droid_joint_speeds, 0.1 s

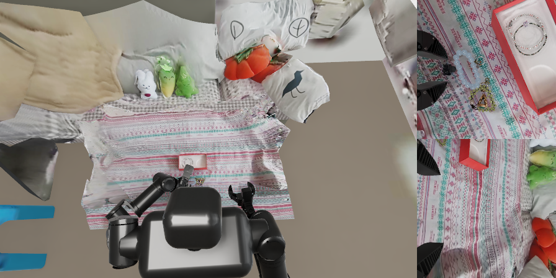R joints 47 -10 2 -117 -5 9 3, 277 -230 165, 83 12 -54, 14 -99 -1, 94. L joints -16 26 -50 -94 75 63 50, 286 79 60, 16 -8 -98, -42 -91 0, 35. Camera 17 -37 1486, 38 -2 -92, -5 -100 0

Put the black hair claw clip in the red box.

[0.00, 0.00, 0.00, 0.00, 0.00, 0.00, 0.00, 0.00, 0.00, 0.00, -0.02, 0.03, -0.02, -0.02, -0.01, 0.62]
